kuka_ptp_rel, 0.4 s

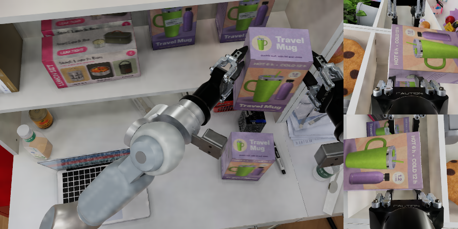R joints -38 29 34 126 -25 -25 -55, 565 -299 559, 98 15 -16, 17 -3 99, 46. L joints 7 -80 8 -106 42 21 56, 588 -163 560, 71 -70 -13, -16 1 -99, 46. Camera 169 40 1172, 44 -5 -90, -11 -99 0

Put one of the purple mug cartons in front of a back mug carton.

R: PTP_REL {A1 16.52, A2 8.45, A3 -16.23, A4 -20.07, A5 -4.25, A6 12.23, A7 4.25}
R: GRIP(45.4)
L: PTP_REL {A1 -6.45, A2 -1.71, A3 4.47, A4 15.31, A5 -0.81, A6 0.38, A7 -8.17}
L: GRIP(45.2)
